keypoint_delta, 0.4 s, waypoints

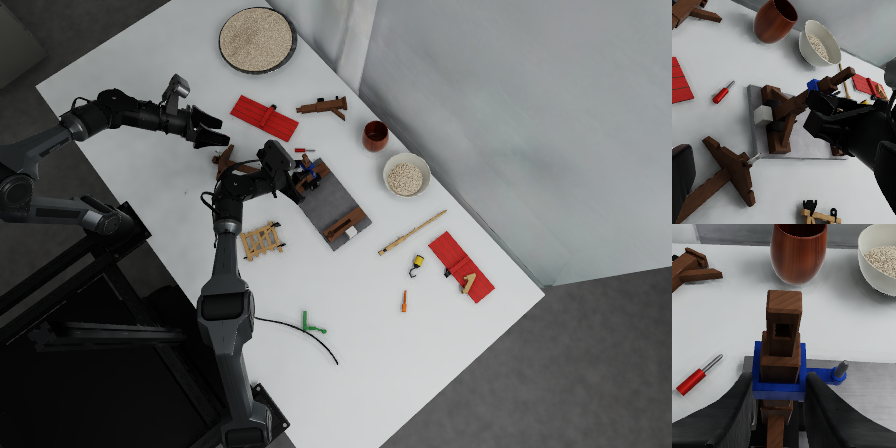R -87 1004 407, 63 60 50, 62 0 -78, 28. L -274 920 467, 86 50 0, 36 -62 -70, 100. Camera 1132, 0 97 26, 100 0 0

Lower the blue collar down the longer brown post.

R498515500516500478482501521 L500500500
